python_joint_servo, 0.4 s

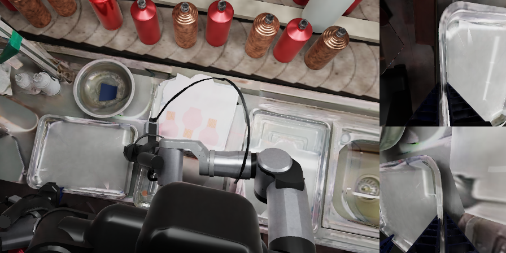R joints -65 -10 82 -92 -42 53 9, 227 212 10, 14 53 -84, 7 -85 -53, 9. L joints 65 24 21 -133 49 45 17, 57 420 5, 37 13 -92, 92 6 38, 15. Camera 142 1 1076, 20 4 -98, 20 -98 0
right.servo_j([-1.140, -0.180, 1.433, -1.605, -0.727, 0.921, 0.164])
right.gripper.move(0.009)
left.servo_j([1.131, 0.422, 0.367, -2.313, 0.849, 0.784, 0.292])
left.gripper.move(0.015)

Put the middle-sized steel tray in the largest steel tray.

right.servo_j([-1.138, -0.187, 1.435, -1.609, -0.726, 0.919, 0.165])
right.gripper.move(0.000)
left.servo_j([1.140, 0.417, 0.370, -2.324, 0.842, 0.787, 0.286])
left.gripper.move(0.000)
